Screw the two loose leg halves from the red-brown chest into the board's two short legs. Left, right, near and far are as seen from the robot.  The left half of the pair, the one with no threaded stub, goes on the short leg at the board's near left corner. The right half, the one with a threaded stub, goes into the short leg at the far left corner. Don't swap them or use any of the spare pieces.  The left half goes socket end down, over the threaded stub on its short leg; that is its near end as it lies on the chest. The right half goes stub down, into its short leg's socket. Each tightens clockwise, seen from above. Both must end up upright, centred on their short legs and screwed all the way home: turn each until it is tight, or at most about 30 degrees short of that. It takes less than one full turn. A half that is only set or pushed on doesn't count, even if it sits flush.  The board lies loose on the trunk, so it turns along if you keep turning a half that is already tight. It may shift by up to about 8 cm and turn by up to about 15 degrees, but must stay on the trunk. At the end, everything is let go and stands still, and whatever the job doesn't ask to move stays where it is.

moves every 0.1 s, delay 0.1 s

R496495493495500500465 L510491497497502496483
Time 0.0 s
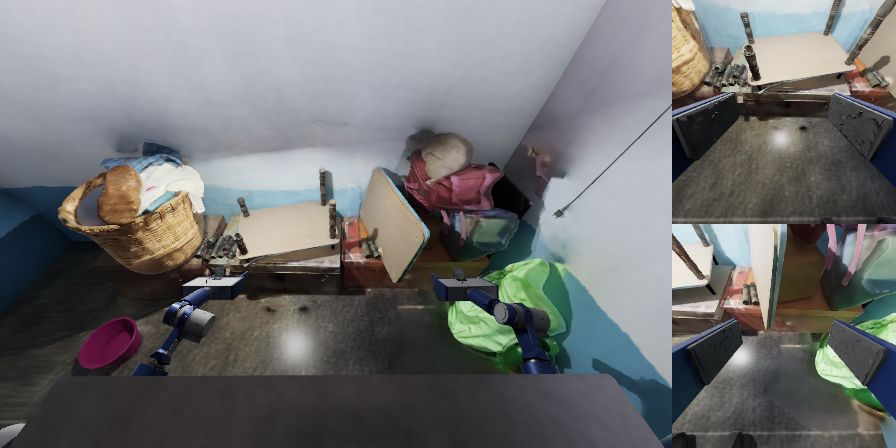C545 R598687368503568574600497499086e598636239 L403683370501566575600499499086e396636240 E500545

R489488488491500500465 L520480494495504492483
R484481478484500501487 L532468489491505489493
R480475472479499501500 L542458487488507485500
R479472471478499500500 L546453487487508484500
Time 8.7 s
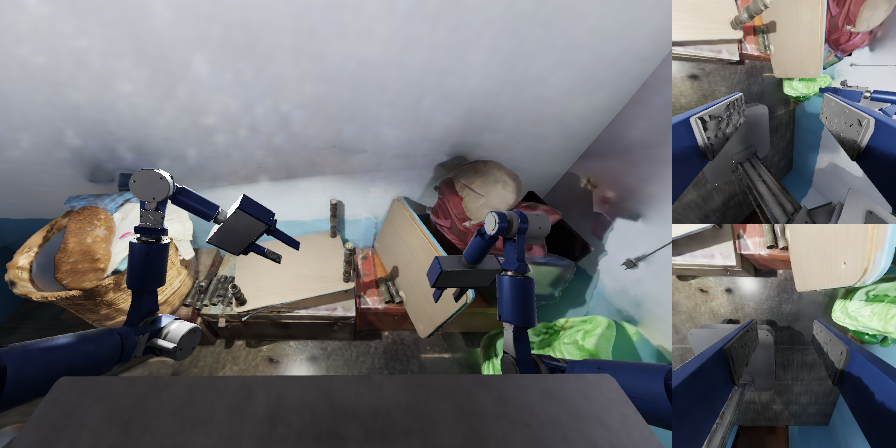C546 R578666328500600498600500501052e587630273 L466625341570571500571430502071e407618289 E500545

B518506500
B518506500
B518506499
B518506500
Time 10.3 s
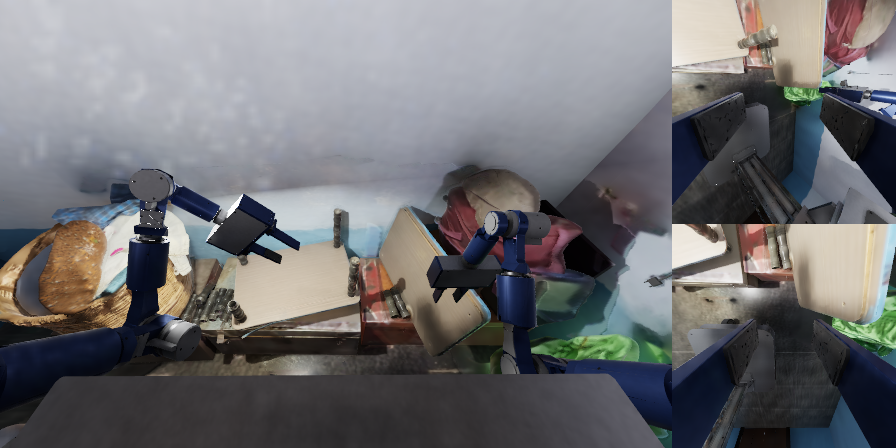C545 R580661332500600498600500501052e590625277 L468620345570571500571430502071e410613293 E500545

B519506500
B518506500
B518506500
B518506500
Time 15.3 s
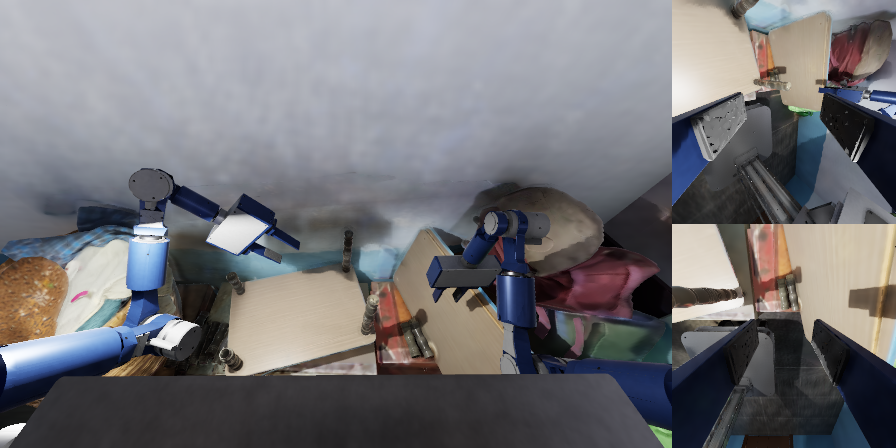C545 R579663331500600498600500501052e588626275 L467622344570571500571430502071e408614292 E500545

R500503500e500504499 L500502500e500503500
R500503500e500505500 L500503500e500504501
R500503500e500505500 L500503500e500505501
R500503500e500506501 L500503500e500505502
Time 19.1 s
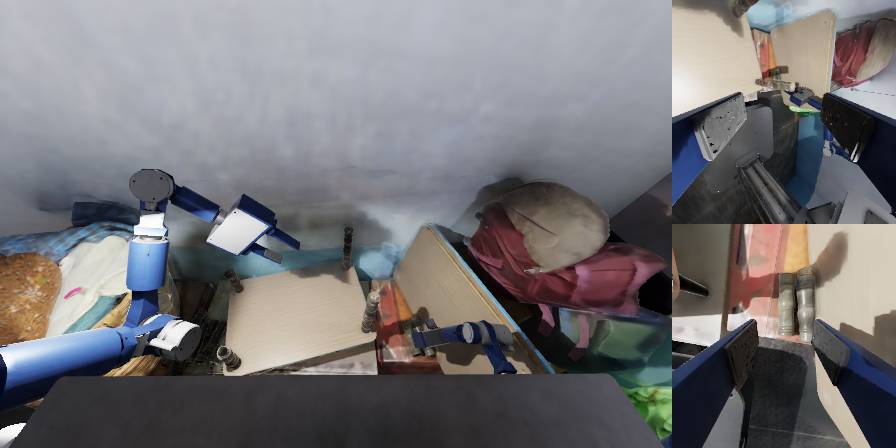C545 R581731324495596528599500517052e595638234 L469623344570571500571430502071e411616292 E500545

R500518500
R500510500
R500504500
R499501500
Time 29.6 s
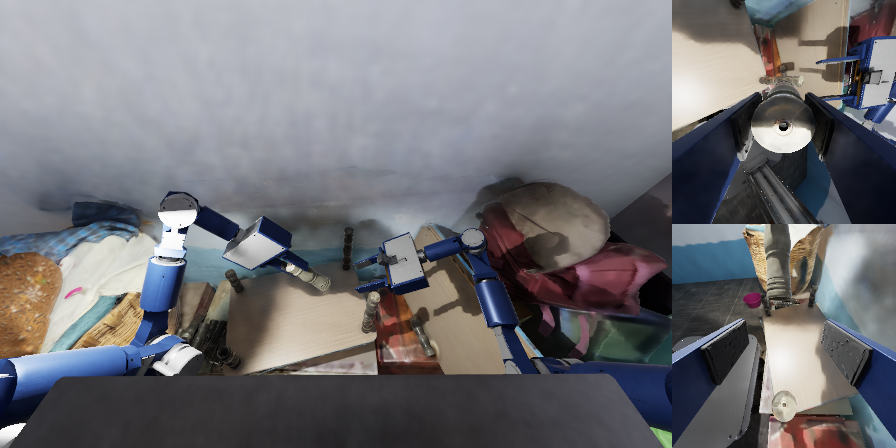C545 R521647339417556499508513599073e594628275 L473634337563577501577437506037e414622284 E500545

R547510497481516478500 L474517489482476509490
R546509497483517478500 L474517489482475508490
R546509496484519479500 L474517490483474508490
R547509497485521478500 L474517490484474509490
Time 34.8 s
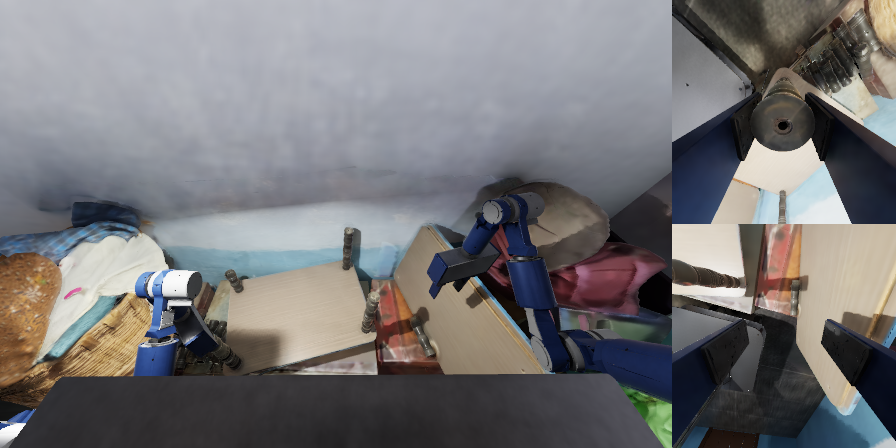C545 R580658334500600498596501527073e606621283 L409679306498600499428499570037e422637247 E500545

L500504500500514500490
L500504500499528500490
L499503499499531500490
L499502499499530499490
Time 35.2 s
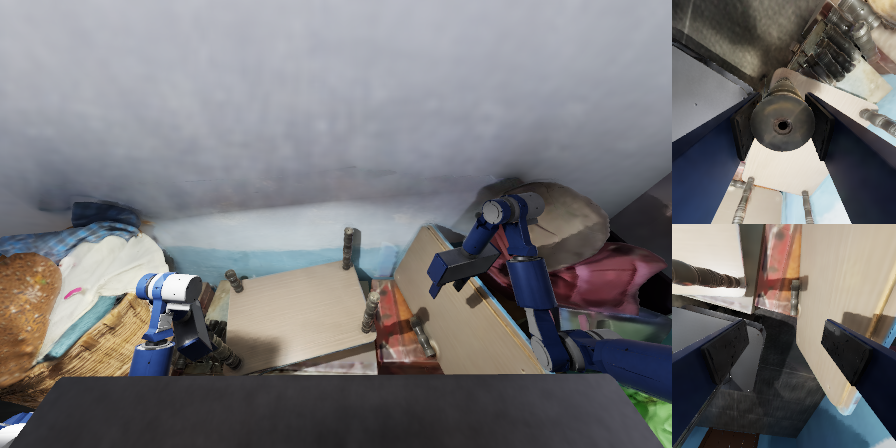C545 R580658334500600498596501527073e606621283 L408681306498600499454500589037e416638246 E500545

L500501499499531499490
L499502500500531500490
L499504499500531500490e480500498
L499504499499531500490e480500499
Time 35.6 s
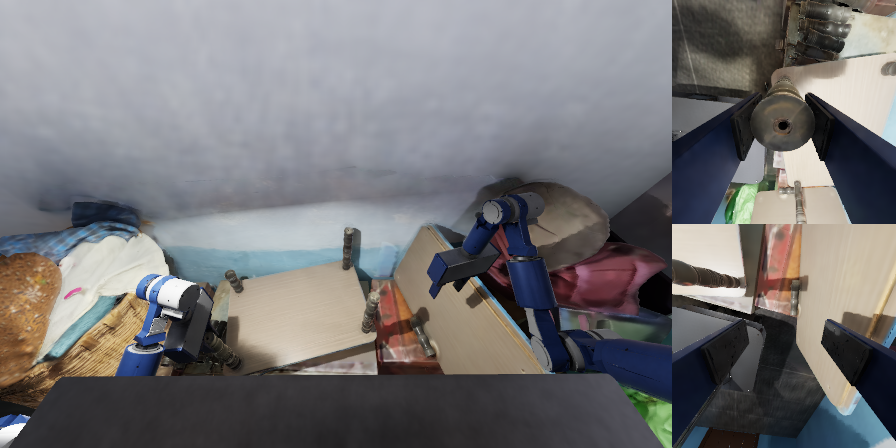C545 R580658334500600498596501527073e606621283 L408681306499600499501501600037e405638246 E500545

L499503500499531499490
L499501500499532499490
L502503498499542499490e468496502
L498500500500535500490
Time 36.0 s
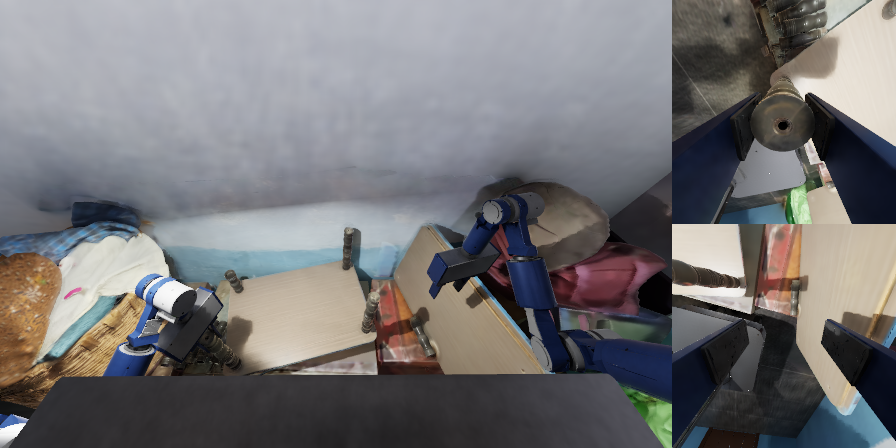C545 R580658334500600498596501527073e606621283 L408681307499600499548501588037e396637247 E500545

L499502499499531500490
L500501499499532499490
L500501498499533499490e476493505
L499501499499534500490
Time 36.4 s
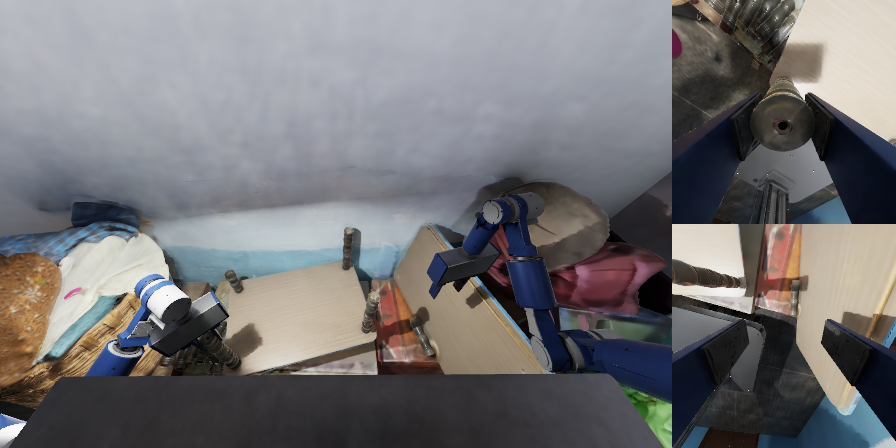C545 R580658334500600498596501527073e606621283 L409681307499600499583501555037e386635249 E500545

L499501499499531500490
L500500500500500500490
L500500500500500500490
L500500499500508500490
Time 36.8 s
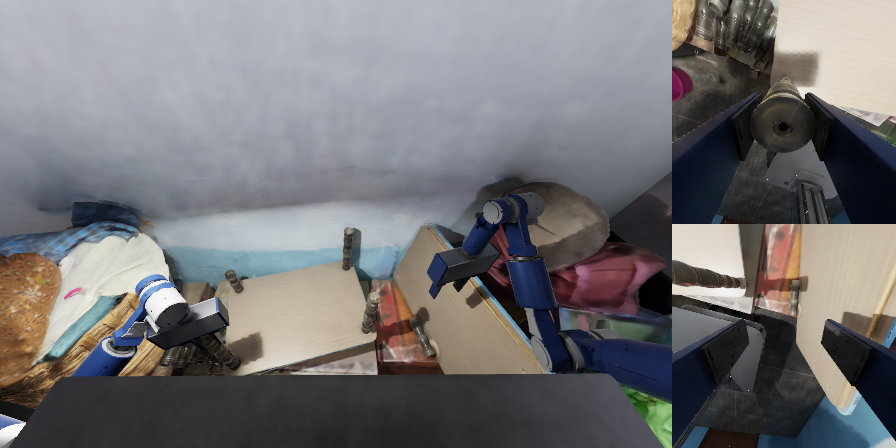C545 R580658334500600498596501527073e606621283 L409682307499600498592502539037e380633250 E500545

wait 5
L500499500
L500498500
hold
L500499500
L500498500
L500500500
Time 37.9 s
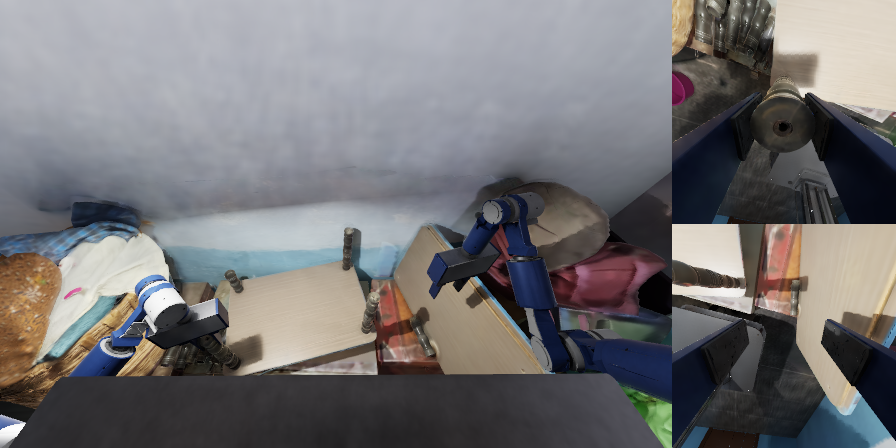C545 R580658334500600498596501527073e606621283 L409682306499600498593502537037e380632250 E500545

L500500500
hold
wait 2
R500512502502500499513 L500500500500500500533
R500524504504500498513 L500500500500500500533
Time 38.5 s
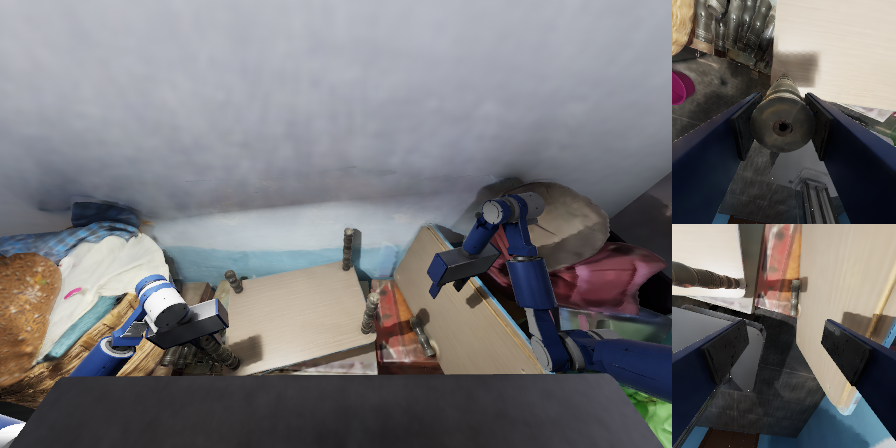C545 R580659335501600501596499527082e606623281 L408681306498600497594502534046e380632250 E500545

R500540506507499496500 L500500501500498500522
R501551508509499494500
R501557507509499494500 L500487500
R500556508509498494500 L500474500
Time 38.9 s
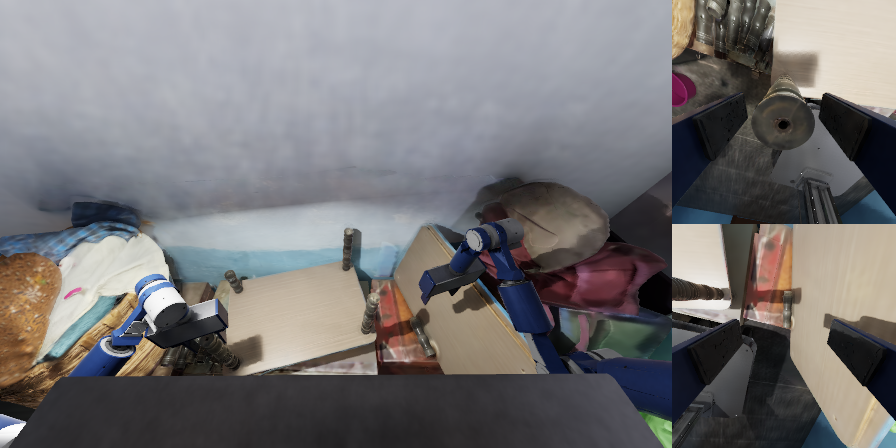C545 R580679338508599513596489527085e606628271 L408679306498600497594503535069e381632253 E500545

R501556507509498494500 L505457505501501498500
R501556507509499494500 L510445509501501496500
R500550504506499496500 L522449521501503492500
R499543502503499498500 L534456530501505487500
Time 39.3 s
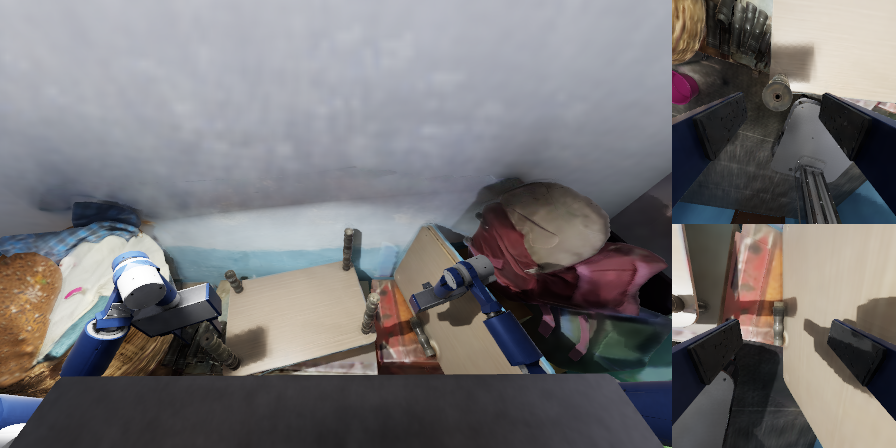C545 R581703341516596524594478527085e605633261 L414659310505600498594496533069e386629265 E500545

R500533500 L537459533502505486500
R499525500 L538459534502506486500
R499517500 L538460534502506486500
R500509500 L537460532502505486500e511476534
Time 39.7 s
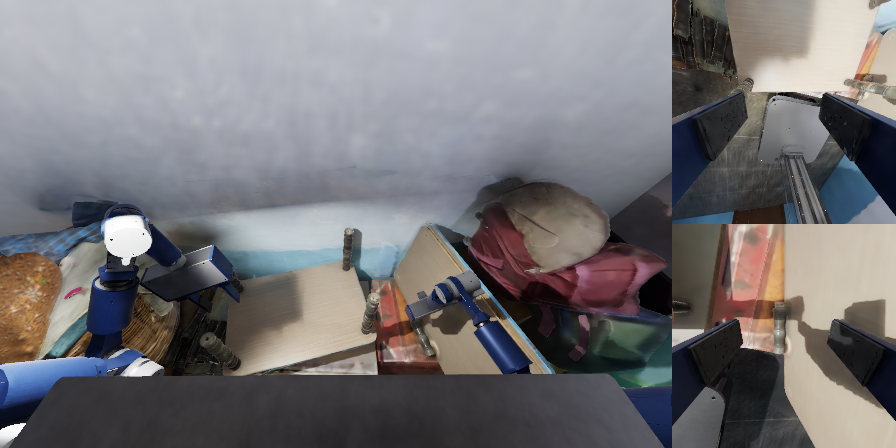C545 R581714342517595525593476527085e603634259 L429642324525597498594476524069e395622283 E500545

R500504500 L537460533503505486500e509475531
L536460533503505486500
L538459533503505485500
L537460532504505486500
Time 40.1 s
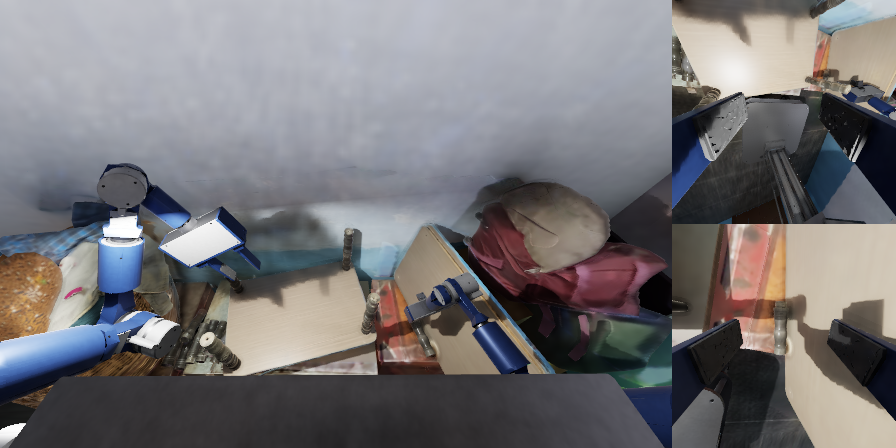C545 R581715342517595526593476527085e602634259 L445626338545589499588455516069e401611295 E500545

L537459533504504486500
L537459533504504486500
L532465528504504488500
L528469524503503490500
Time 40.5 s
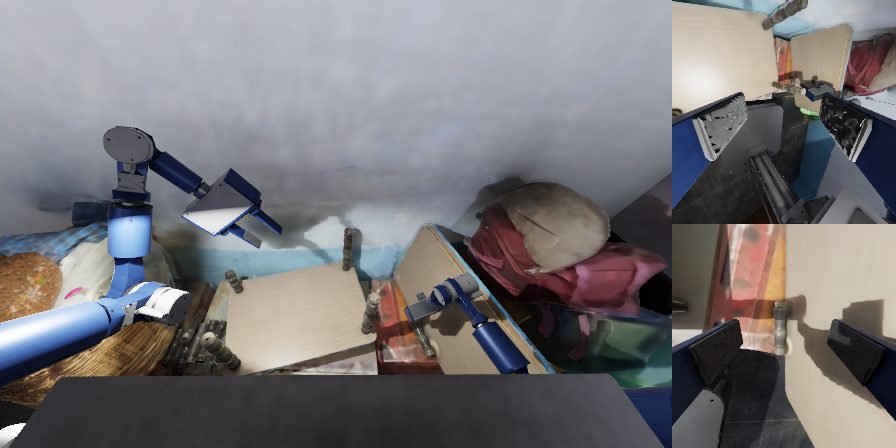C545 R581715342517595526593476527085e602634259 L461610352562578501578438506069e407601303 E500545

L522475519502502492500
L518480515502502493500
L511488509502501496500
L506492505501500498500
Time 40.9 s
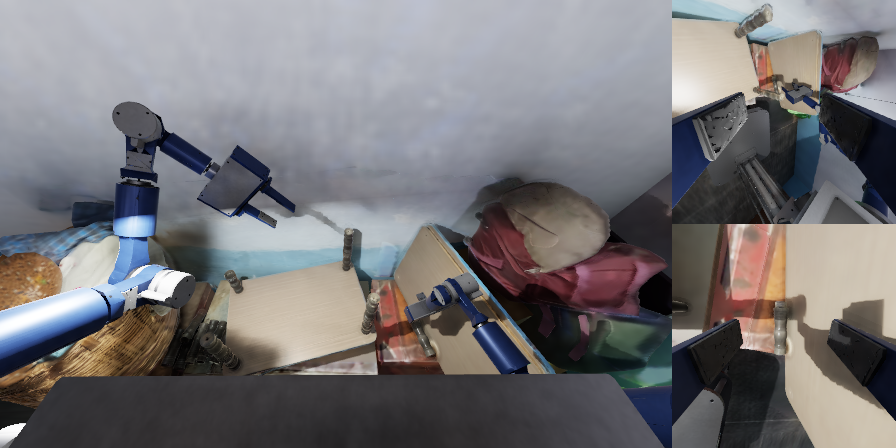C545 R581715342517595526593476527085e602634259 L468601358570572501572430502069e410596307 E500545

L503497503
hold
hold
hold
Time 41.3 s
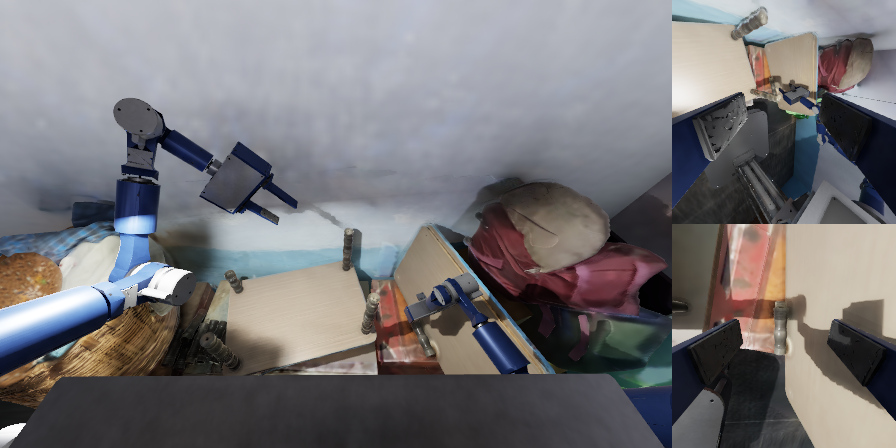C545 R581715342517595526593476527085e602635259 L469601359570571501571430502069e410596307 E500545

R500507500e499507500 L500507500e500507500
R500514500e499514500 L500514500e500514500
R500518500e500518500 L500517500e500518500
R500518500e500518500 L500518500e500518500
R500518500e500518500 L500518500e500518500
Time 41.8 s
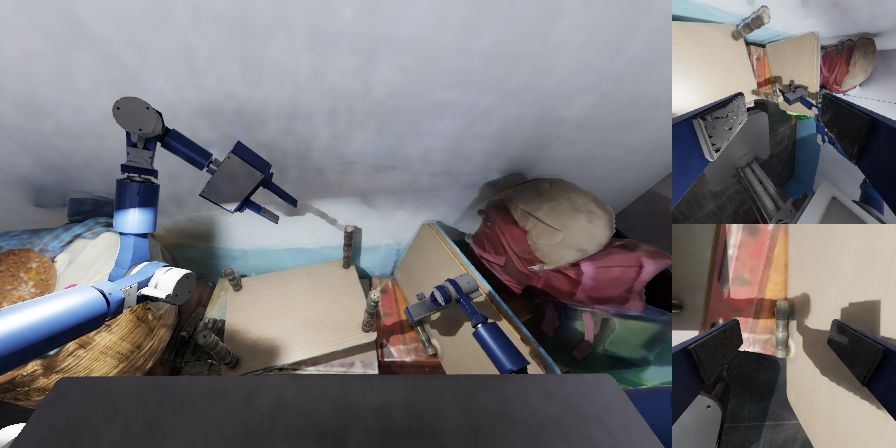C546 R579714341517595526593476527085e600633259 L467600359570571501571430502069e408594307 E500545

R500518500e500518500 L500518500e500518500
R500518500e500518500 L500518500e500518500
R500511500e500511500 L500511500e500511500
R500505499e500505500 L500505500e500505500
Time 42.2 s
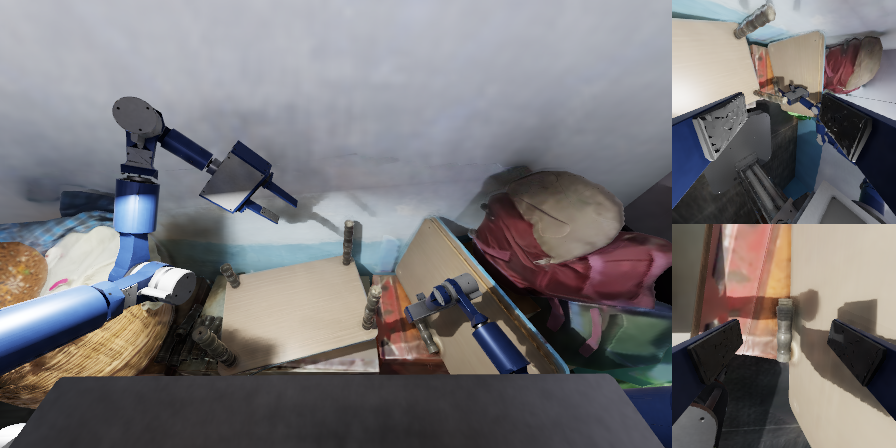C545 R579712343517595525593476527085e600631260 L467598360570571501571430502069e408591309 E500545

R500503500e500503500 L500503500e500503500
R500503500e500504500 L500503500e500503500
R500503500e501505500 L500503500e500503501
R500503500e501506501 L500503500e500504501
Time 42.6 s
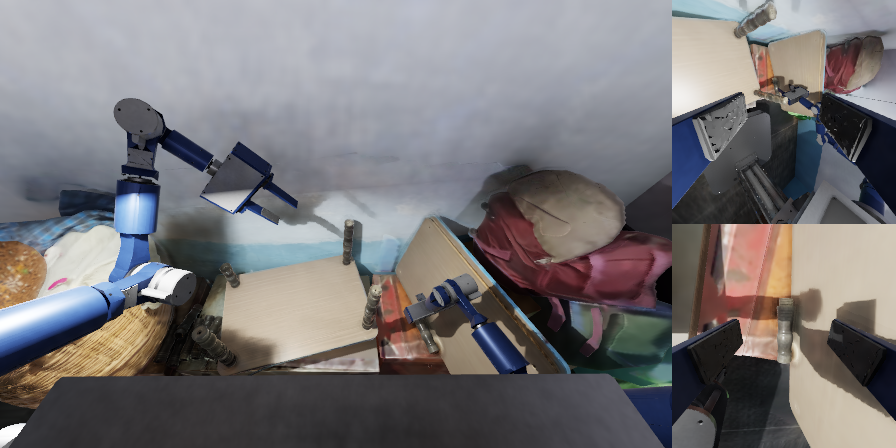C546 R578718342517595526593476527085e599636259 L466604359570571501571430502069e407597307 E500545

R500503500e500504500 L500503500e500504500
R500502500e500503500 L500503500e500503500
R500503500e500504500 L500503500e500503501
R500503500e501505500 L499503500e500503501
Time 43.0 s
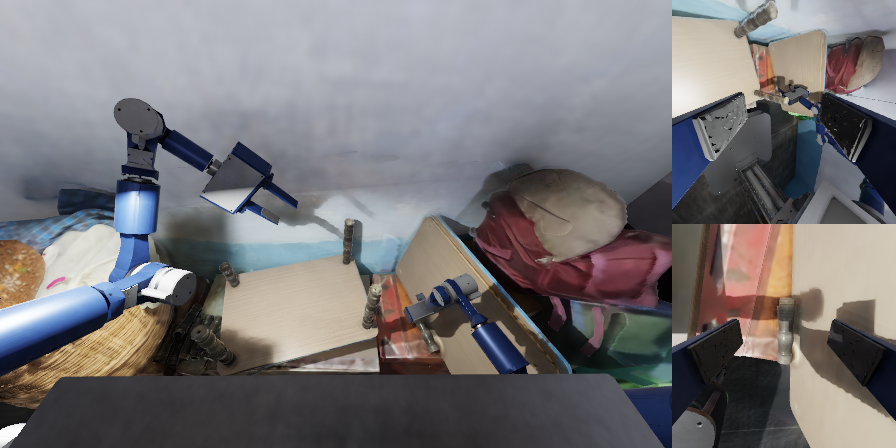C546 R578718342517595526593476527085e599636259 L466603359570571501571430502069e407597307 E500545

R500503500e501506500 L500503500e500504501
R500503500e501505500 L500503500e500503501
R500502500e500503500 L500502500e500503500
R500503500e501504500 L500503500e500503501
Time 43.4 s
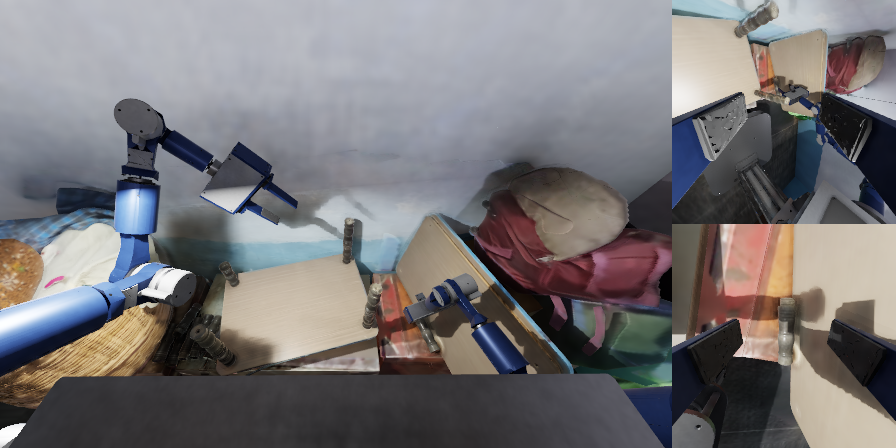C545 R582713339517595525594476525085e601632256 L470598358570571500571430501069e411593307 E500545

R500503499e501505500 L500503500e500504501
R500503500e501506500 L500502500e500504501
R500504500e500505500 L500503500e500504501
R500503500e500504500 L500503500e500503500
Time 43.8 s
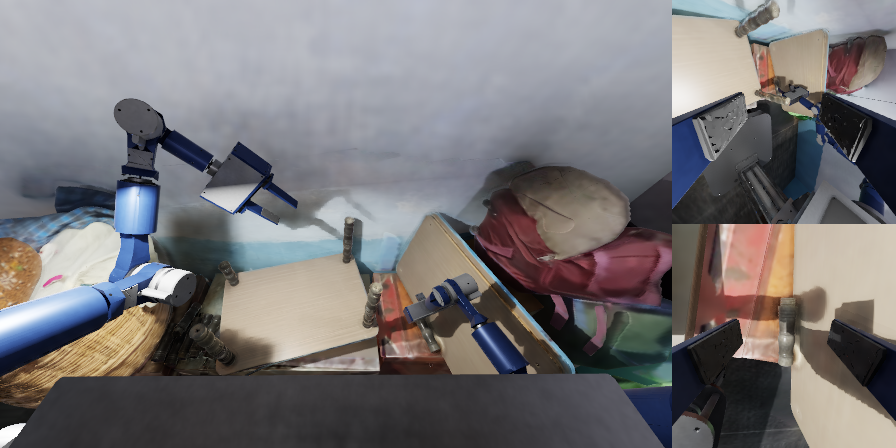C545 R582713339517595525594476525085e601632255 L470598358570571500571430501069e411592307 E500545

R500502500e501504500 L500503500e500503501
Re501504500 Le500502501
Re501504500 Le500502501
Re501504500 Le500502502
Re501504500 Le500502502
Re501504500 Le500502501
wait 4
R501509499
R501518499
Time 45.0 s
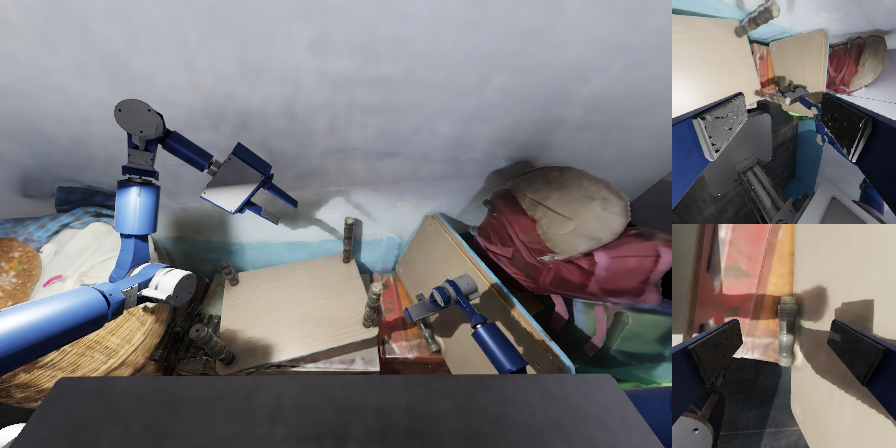C545 R582715339517595526594476526085e601632256 L470599358570571500571430501069e411592307 E500545

R502528499
R502536499500501499500
R502536498
R502535496
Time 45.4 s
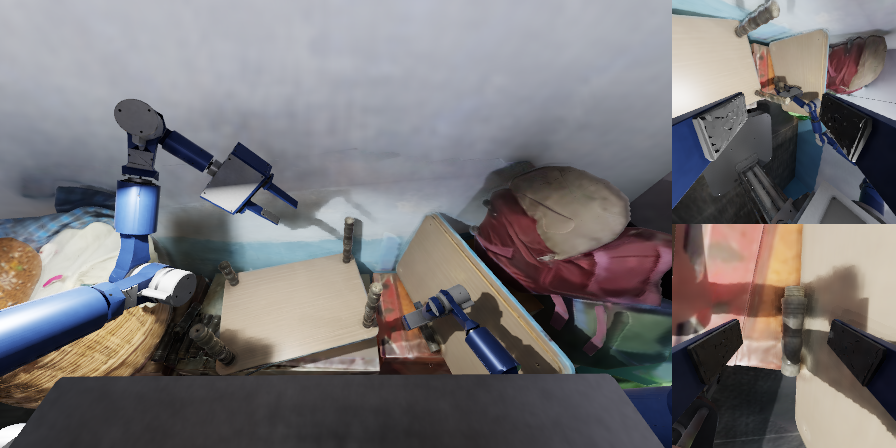C545 R583730336518595524594476525085e598632256 L470599358570571500571430501069e411592307 E500545

R502529499
R501525500
R501520500
R501516499
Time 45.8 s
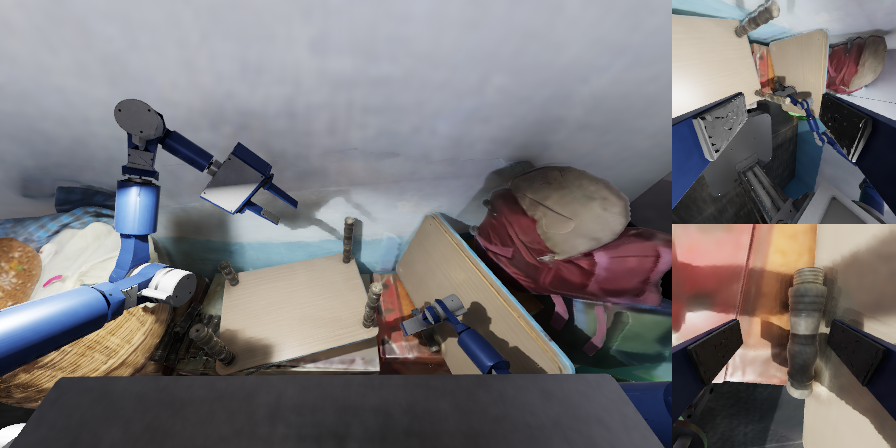C545 R584741336518595524594476525085e595631259 L470599358570571500571430501069e411592307 E500545

R501510500
R500506501
R500503500
hold
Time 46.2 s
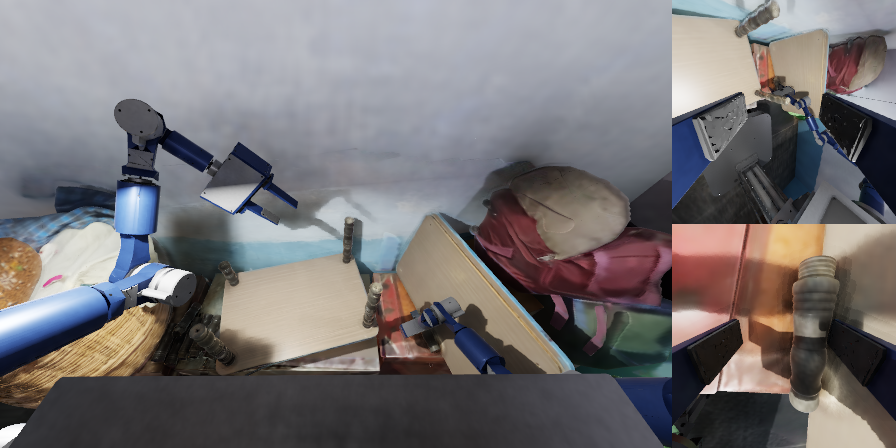C545 R584743337518595525594475525085e593630261 L470599358570571500571430501069e411592307 E500545

hold
hold
R498500500
R497501500
R496501499
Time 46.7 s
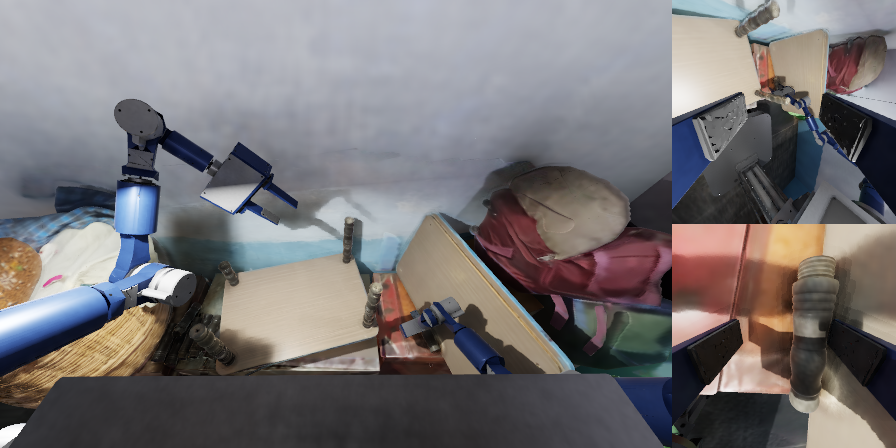C545 R583743337518595525594475525085e593630261 L470599358570571500571430501069e411592307 E500545

R495500498
R494499498
R495500498
R497502499
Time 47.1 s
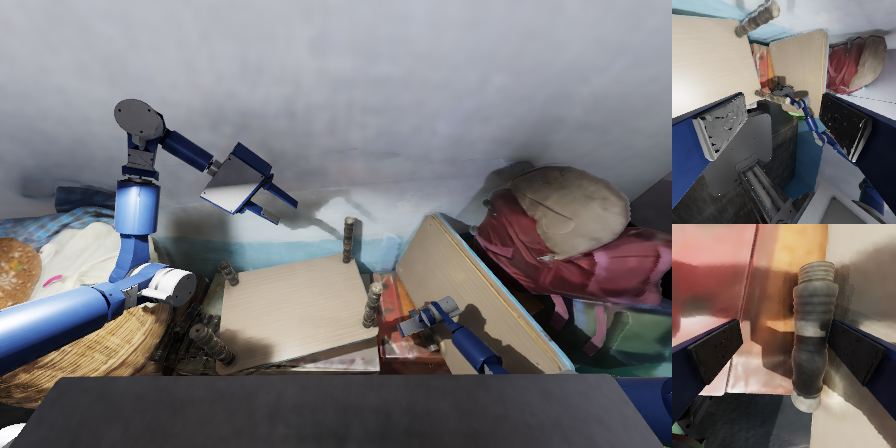C545 R581742338518595526594476524085e592630262 L470599358570571500571430501069e411592307 E500545

R497503499
R496502498
R496500499
R496499498
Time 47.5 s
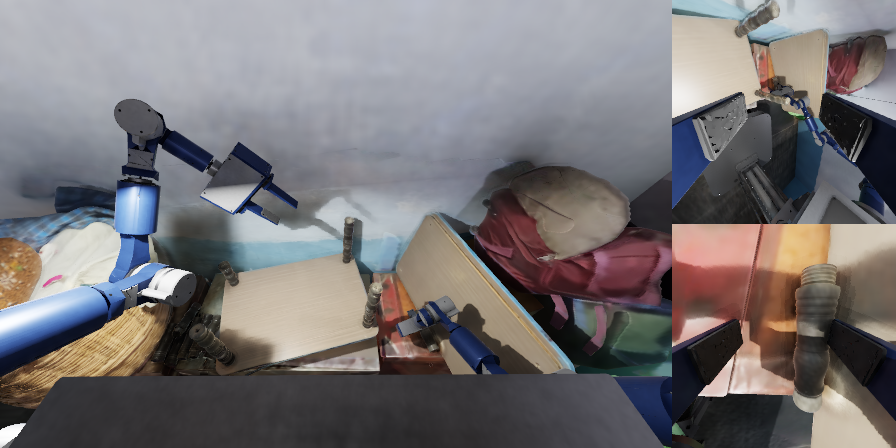C545 R580743338519595526594475525085e591630262 L470599358570571500571430501069e411592307 E500545

R496499498
R496502499
R496502498
R496500498
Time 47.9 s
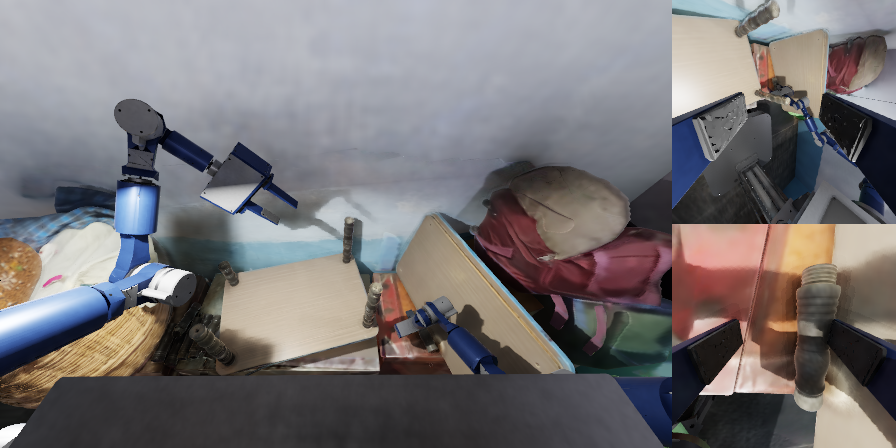C545 R579743337519595526594475525085e590630262 L470599358570571500571430501069e411592307 E500545

R496500499
R496500499
R496500498
R497500498
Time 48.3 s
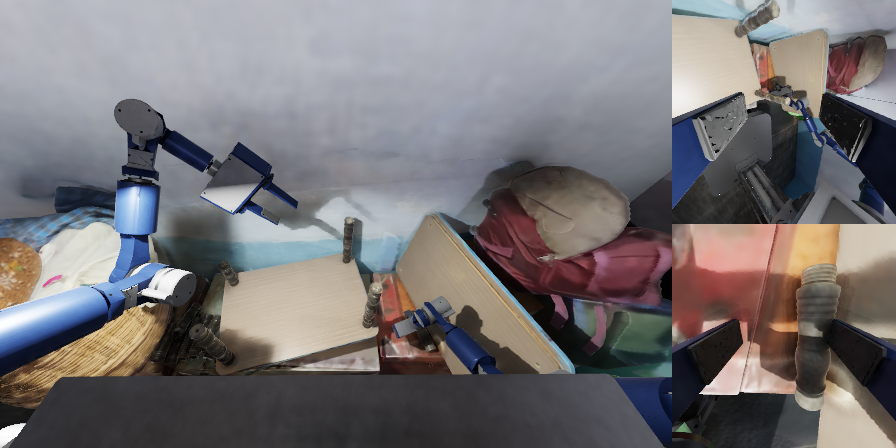C545 R577742337518595526594475524085e589630262 L470599358570571500571430501069e411592307 E500545

R498500499
R497501499
R498501499
hold
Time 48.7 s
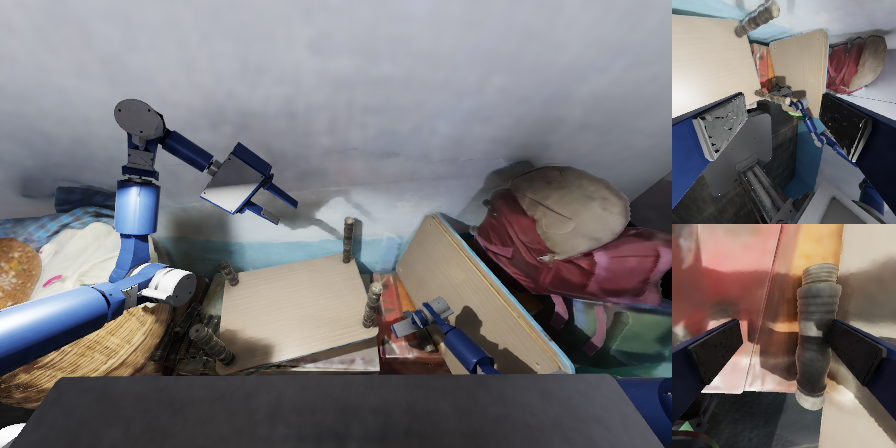C545 R576742337519595526594475525085e588630261 L470599358570571500571430501069e411592307 E500545

hold
hold
R500500500
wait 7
R503499500499499502500
R505497501499499504500
R509499504498500507500
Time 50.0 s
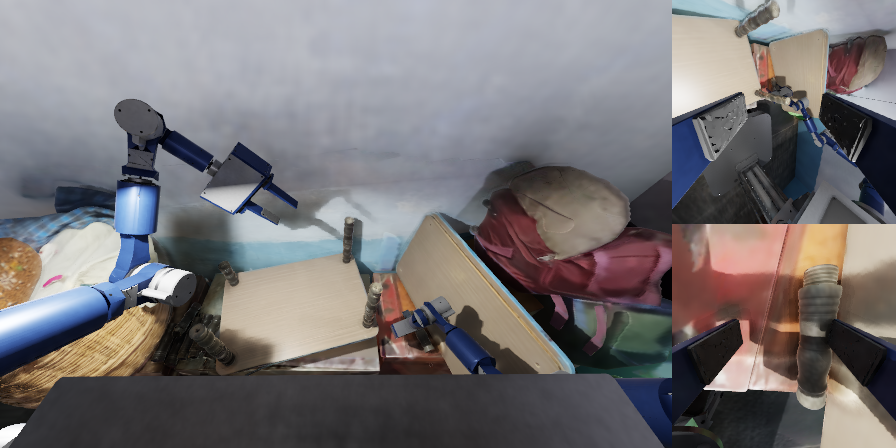C545 R576742336515596525594479526085e591630261 L470599358570571500571430501069e411592307 E500545

R512503505497499509500
R509507504498500507500
R506510503499500504500
R502509502
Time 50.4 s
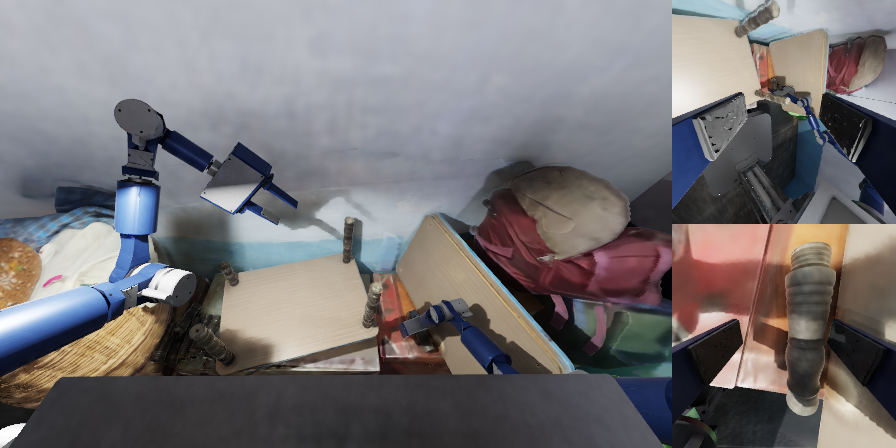C545 R580745336505598521596489528085e596630262 L471599358570571500571430501069e411592307 E500545

R500508501
R499504501
R500502500
hold
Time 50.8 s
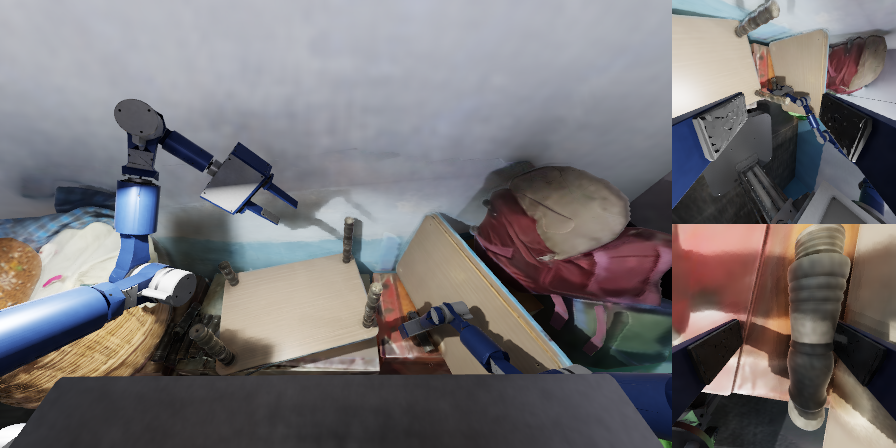C545 R579747336505598521596490527085e595629264 L470599358570571500571430501069e411592307 E500545

hold
hold
hold
R499501500500500500460
R500501501500500500460
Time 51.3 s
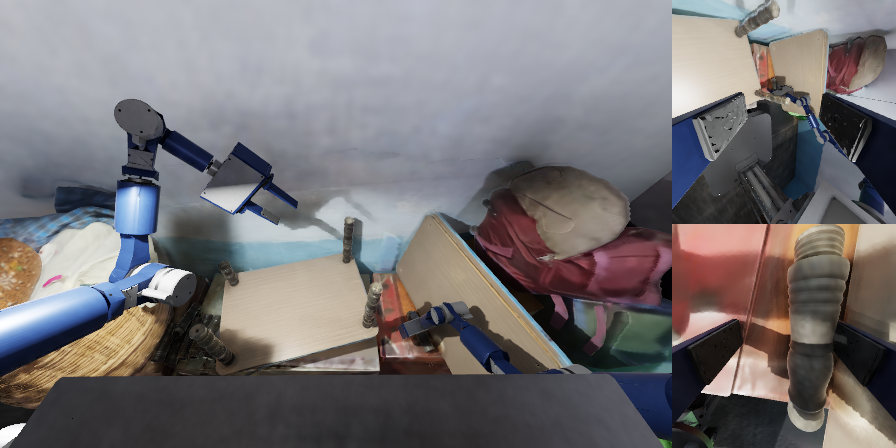C545 R579747336505598521596490527063e595629264 L470599358570571500571430501069e411592307 E500545

R500500500500500500460
R500500500500500500460
R500501500500500500464
R500501500500500500464
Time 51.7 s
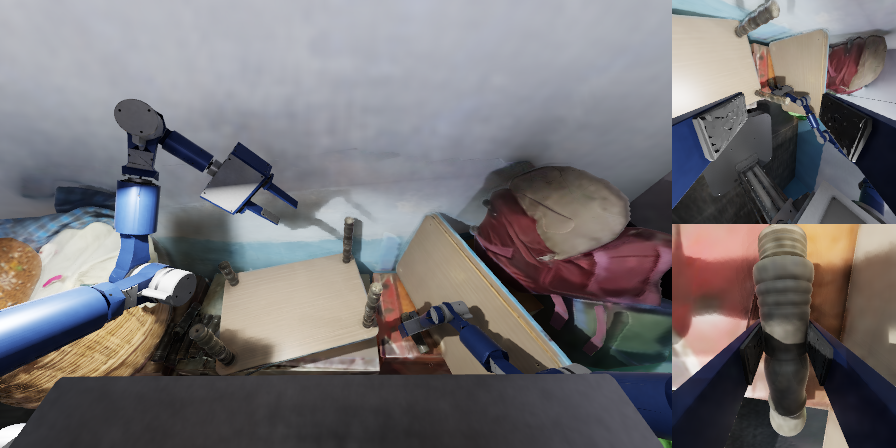C545 R579747337504598521596490527037e595629264 L470599358570571500571430501069e411592307 E500545

R500500500500500500464
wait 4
R497486500
R496473500
R494456499
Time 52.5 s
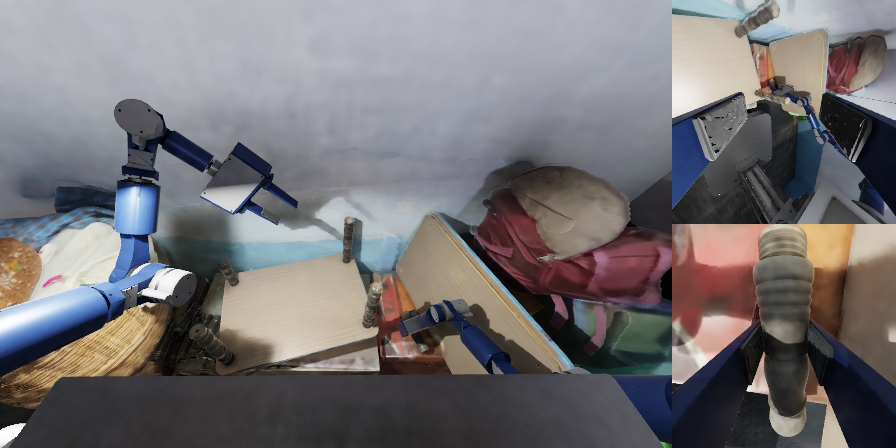C545 R578741338505597522596489527037e597630261 L470599358570571500571430501069e411592307 E500545

R492440500
R492437499500502501490
R493436501500504502490
R495437502499505503490
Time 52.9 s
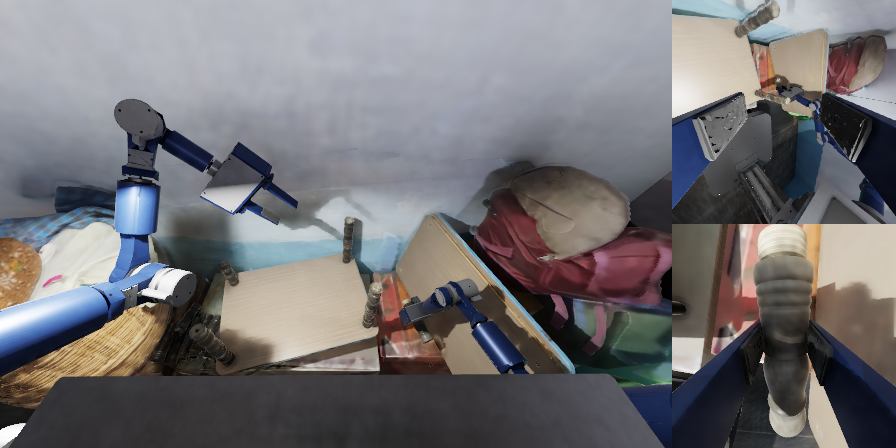C545 R575714338504597522597491524037e602631258 L470599358570571500571430501069e411592307 E500545

R494435505500505503490
R495436504500505503490
R495435505500505504490
R495436504499506503490e491493522
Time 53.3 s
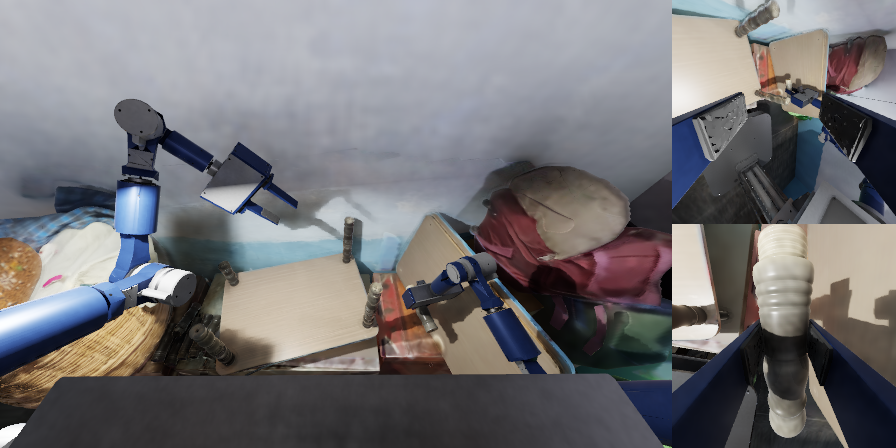C545 R572686339500598520598496517037e603629262 L470599358570571500571430501069e411592307 E500545

R495436504499506503490e487491526
R493436504500506504490
R492435505500506504490
R487437506498510506490
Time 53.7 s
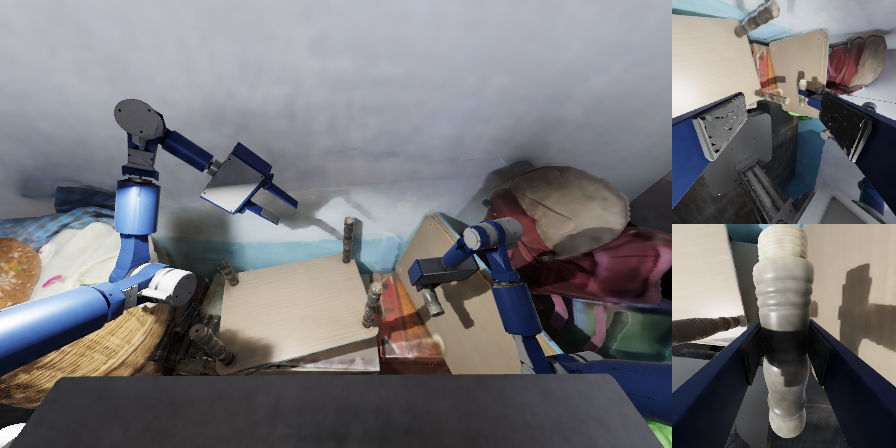C545 R570659341498598519600501507037e597623274 L470599358570571500571430501069e411592307 E500545

R481438507498513508490
R469452507496518511490
R460466507494524513490
R454479506493525514490
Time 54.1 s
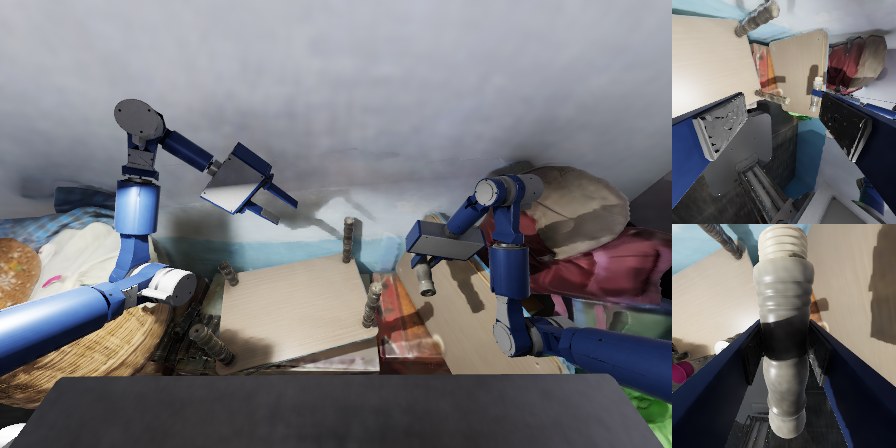C545 R558637345487598516596517478037e585614286 L470599358570571500571430501069e411592307 E500545

R453489506492525514490
R453493505491524513490
R455494505491524513490
R454493505489524513490
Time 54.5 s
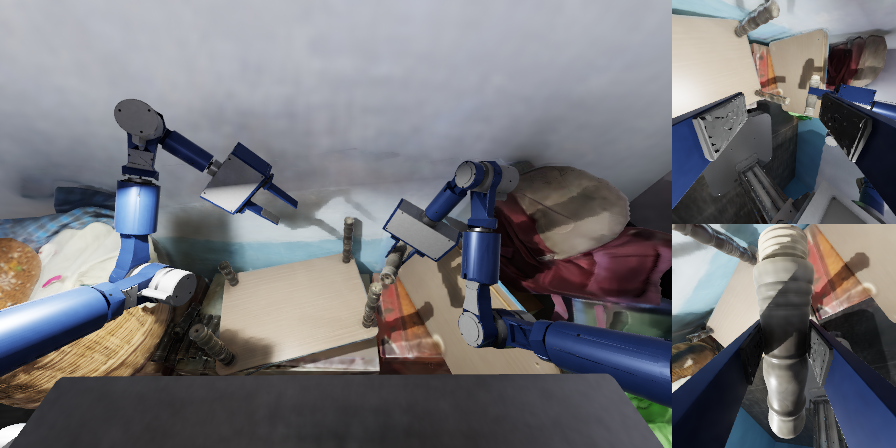C545 R538633347472595511575529441037e567608288 L470599358570571500571430501069e411592307 E500545

R453493505488524512490
R454493506487523511490
R454493506486523512490
R454494505486523511490
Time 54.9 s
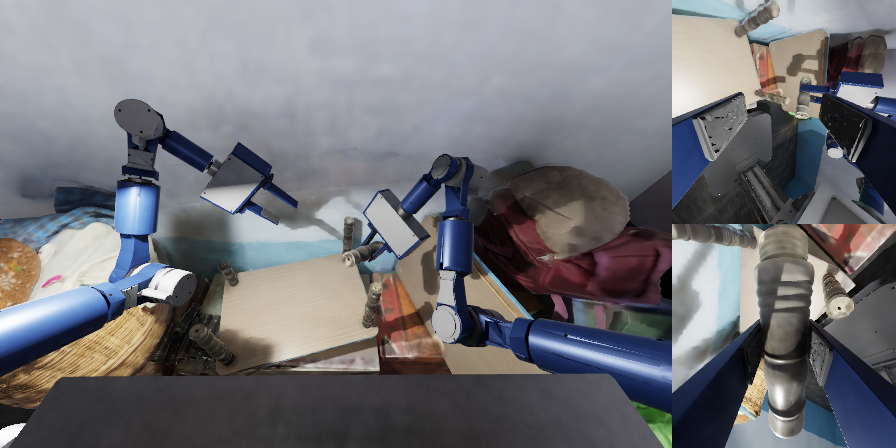C545 R519631350458591505543524413036e552600287 L471599358570571500571430501069e411592307 E500545

R455494505485523511490
R460494504486519509490
R466495503487515507490
R473495503490512506490
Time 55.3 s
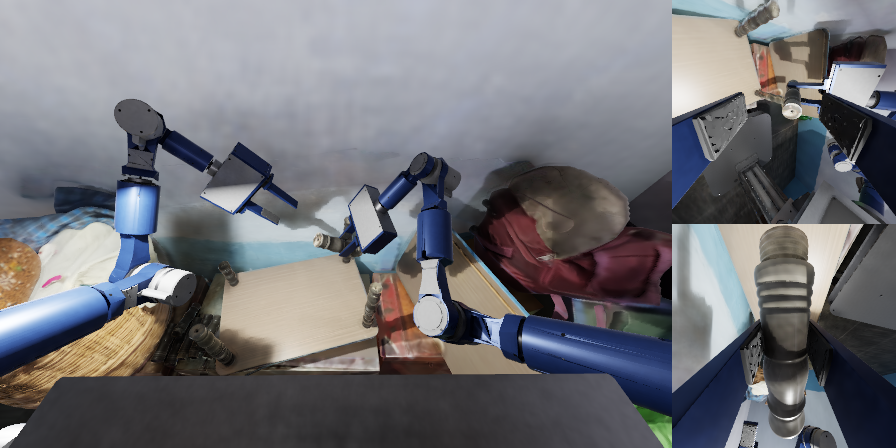C545 R502628353447585500511508401036e543592286 L471599358570571500571430501069e411592307 E500545

R479497502492510505490
R487498501495506503490
R493499501497503501490
R497500501
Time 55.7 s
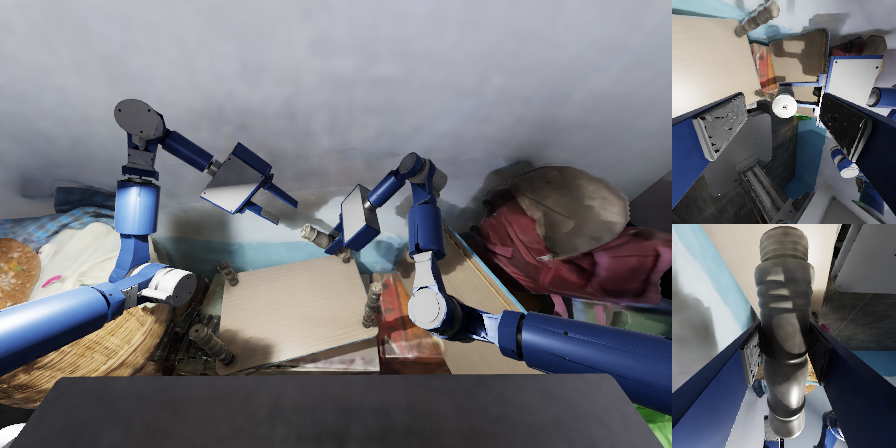C545 R495627354443582499501499400036e541588287 L471599358570571500571430501069e411592307 E500545

hold
hold
hold
L504505498503503499500
L509509495505506499500
